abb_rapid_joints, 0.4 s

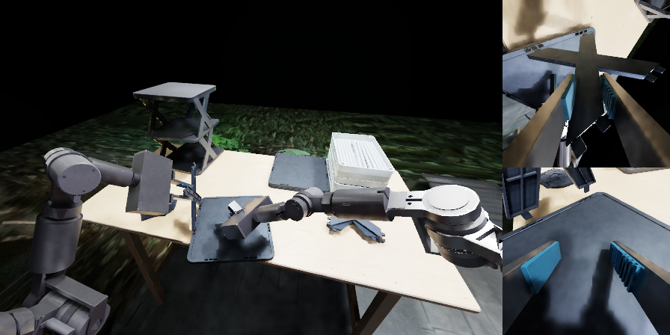R joints -14 100 146 41 -63 9 -13, 535 91 28, 47 62 -63, 80 -61 0, 58. L joints -132 -94 109 -111 -24 104 -121, 528 199 152, 56 -46 -69, 79 6 61, 29. Torso joints 0. Base. Camera 53 1 545, 84 1 -54, 1 -100 0
T_ROB_R: MoveAbsJ [-14.0,100.0,146.1,40.6,-62.5,8.6,-13.1], vmax, fine, tool0;
T_ROB_R: g_MoveTo 58.0;
T_ROB_L: MoveAbsJ [-131.8,-93.9,109.2,-110.6,-23.5,103.5,-120.7], vmax, fine, tool0;
T_ROB_L: g_MoveTo 29.1;
Set_torso [0.1];
Set_base [0.0,0.0,0.0];

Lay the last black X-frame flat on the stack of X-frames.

T_ROB_R: MoveAbsJ [-13.0,99.8,145.9,41.1,-62.4,9.6,-12.1], vmax, fine, tool0;
T_ROB_R: g_MoveTo 58.2;
T_ROB_L: MoveAbsJ [-133.8,-94.1,109.0,-110.0,-24.2,104.8,-121.3], vmax, fine, tool0;
T_ROB_L: g_MoveTo 0.0;
